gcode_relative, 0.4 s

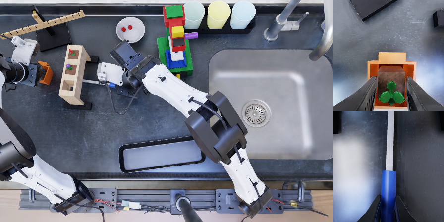R 361 153 24, 10 45 -89, 99 -15 4, 16. L 396 417 57, 39 -12 -91, -25 -97 2, 35. Camera 60 0 885, 24 0 -97, 1 -100 0

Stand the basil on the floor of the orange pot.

T1 G91 G1 X0.1 Y2.8 Z1.7 A0.5 B-0.5 C0.0 S0.0
T2 G91 G1 X-0.3 Y-0.3 Z19.7 A0.0 B-0.3 C-0.2 S35.2
